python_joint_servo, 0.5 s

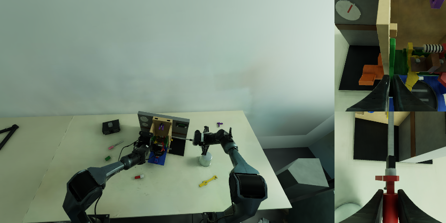R joints -4 98 -65 32 45 -106, 389 -251 148, 39 34 -85, 92 -22 34, 17. L joints -42 108 -65 65 22 -85, 403 37 125, 71 -16 -69, -23 -97 0, 6. Camera -54 -41 936, 66 -3 -75, -3 -100 1
right.servo_j([-0.070, 1.702, -1.127, 0.564, 0.788, -1.841])
right.gripper.move(0.017)
left.servo_j([-0.730, 1.894, -1.131, 1.127, 0.389, -1.478])
left.gripper.move(0.006)

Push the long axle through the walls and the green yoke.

right.gripper.move(0.000)
left.servo_j([-0.717, 1.907, -1.161, 1.097, 0.384, -1.450])
left.gripper.move(0.000)
